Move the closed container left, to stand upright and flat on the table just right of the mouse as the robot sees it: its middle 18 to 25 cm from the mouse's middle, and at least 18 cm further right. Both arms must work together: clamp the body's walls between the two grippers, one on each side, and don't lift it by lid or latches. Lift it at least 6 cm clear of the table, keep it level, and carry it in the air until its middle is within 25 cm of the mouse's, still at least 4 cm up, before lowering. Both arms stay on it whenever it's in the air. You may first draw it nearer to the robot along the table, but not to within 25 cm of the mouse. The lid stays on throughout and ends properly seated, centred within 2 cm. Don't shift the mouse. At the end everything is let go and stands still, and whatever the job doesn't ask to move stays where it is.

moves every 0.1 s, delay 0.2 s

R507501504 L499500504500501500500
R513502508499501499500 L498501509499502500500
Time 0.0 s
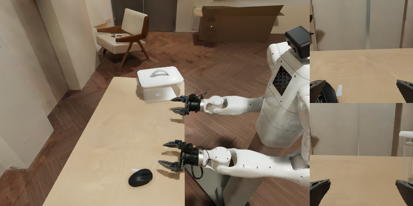C540 R526682463401506511511498599086e667662444 L509686379404513525525500597085e646662346

R521504516499502499500 L497502517499504500500
R526503521499503499500 L497502521499506500500
R526505523499503498500 L496501520498506500500
R523504525499502498500 L496502519498505500500
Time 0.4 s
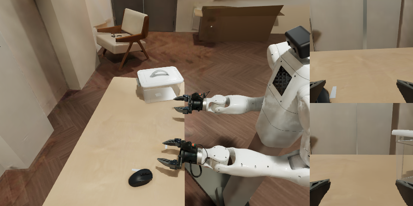C540 R531683468401507512512500599086e671661445 L508686384405513528529500596085e645663346

R522503528499502499500 L496502521498505501500
R523503531499503499500 L496502521498506500500
R514503518 L497501513499504500500
R511503520500501499500 L497500512499503501500
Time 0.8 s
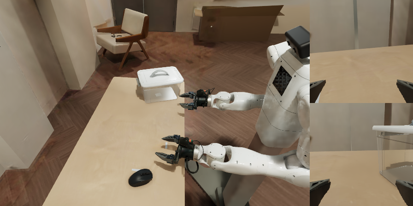C540 R541684478402509515516502599086e678658447 L506687392407514535536503593085e641664346

R513503527499502499500 L497502517499505500500
R518505535499503498500 L497501521498506500500
R511504520 L497501512499503500500
R509504522500502499500 L498501513499503500500
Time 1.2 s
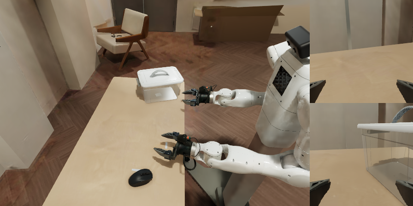C540 R546685488402511518518503598086e681657449 L505688398410514540541504591085e638664347

R511505528499502499500 L497502516499505500500
R513505536500503498500 L497501520498506501500
R508503522 L497501511499503501500
R507504522499501499500 L498501513499503500500
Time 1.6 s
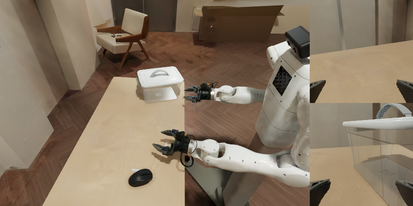C540 R551687498403512520521504598086e682656453 L504688404412515545546506588085e635665347

R508505529498501499500 L497502517499504500500
R509504538499503498500 L496501521499505500500
R505502523 L498500513499504500500
R504502523 L498500513499504500500
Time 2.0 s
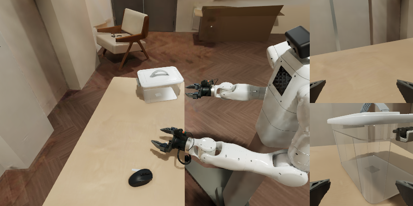C540 R554688509404515522523505597086e682655457 L503689409414515549551507586085e631665348

R504504530499502499500 L497502517498504500500
R506503539499504499500 L496502520498505500500
R503502522 L498501513499504500500
R502502523500502499500 L498501513499504500500
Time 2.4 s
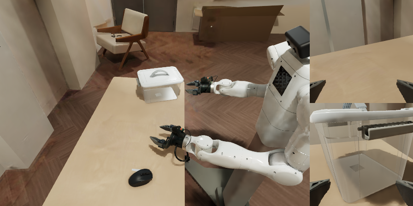C540 R556690520404516525526506596086e680655461 L502689415417516554555509583085e627665349

R501504530499502499500 L497502518499505500500
R502503539499503499500 L496502522498505501500
R501503524 L497500514499503501500
R499502523499502499500 L498500516499504500500
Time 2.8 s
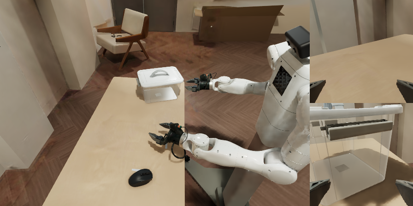C540 R557691532405518527529507596086e677655466 L501690422421517558560510579085e623665350

R498504530498502498500 L497502521499506500500
R498503538499503499500 L496501525498507500500
R499502523 L497500515499504500500
R496503522499502499500 L496500518499504501500
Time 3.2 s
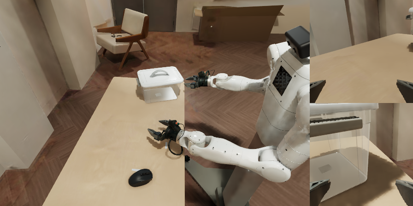C540 R557692543407520529532508595086e672655472 L500690429425518563565512575085e618664352

R492504530498503498500 L496503525498506501500
R490503537498504498500 L495501531498508500500
R494502521 L497500519499505500500
R491502515499502499500 L496500518499505501500
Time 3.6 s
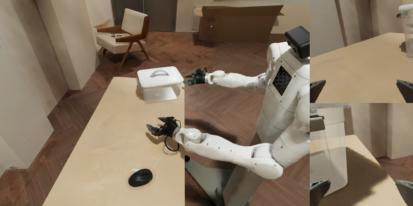C540 R555694555408523533535509593086e666655478 L498691437429519568571513569085e612663355

R487504515498502499500 L496503522498506500500
R485501517498502499500 L496500524498506500500
R488502514499502499500 L497500520498505501500
R491502510499502499500 L498501516499504501500
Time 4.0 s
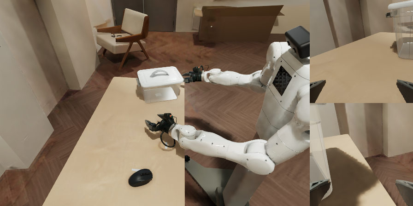C540 R551695562410525535539511592086e659654482 L497692445435520573576515563085e606661358

R494502506 L498501510499503500500
R494501504 L499500508
R494501503500501499500 L499500508499502500500
R493500503 L499501509499503500500
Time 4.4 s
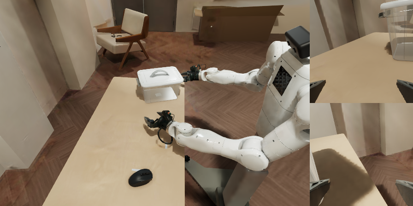C540 R548695566411526537541512591086e654653485 L496692451438521576579516560085e601659361

R493500502 L498500509
R494500502499501499500 L499500509500502500500
R494500502 L500500508500502500500
R495499501 L500500505
